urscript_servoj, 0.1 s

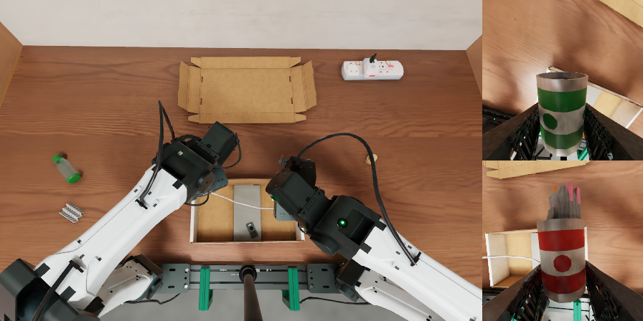R joints 50 65 50 -54 14 46, 193 -92 158, 41 10 -91, 3 -99 -10, 52. L joints -37 81 64 -65 -6 -59, 228 111 148, 18 2 -98, 40 -91 5, 52. Camera 65 30 790, 32 -1 -95, 0 -100 1
servoj([0.8679, 1.1366, 0.8738, -0.9447, 0.2403, 0.8048]) # right
rq_move(115) # right
servoj([-0.6460, 1.4182, 1.1157, -1.1263, -0.1087, -1.0353]) # left
rq_move(115) # left

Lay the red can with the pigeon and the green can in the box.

servoj([0.9296, 1.1299, 0.7972, -0.9468, 0.2087, 0.8824]) # right
rq_move(147) # right
servoj([-0.6921, 1.2926, 0.9939, -1.0747, -0.0781, -0.8272]) # left
rq_move(148) # left
